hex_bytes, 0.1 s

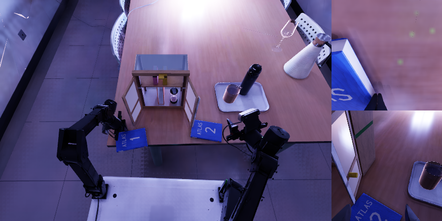R 275 672 350, -32 34 89, 94 0 34, 53. L -245 940 427, 34 94 2, 0 -2 100, 0. Camera 962, -2 86 51, 100 2 0

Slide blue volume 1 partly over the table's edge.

800800800800800800631800800800800800800FFF
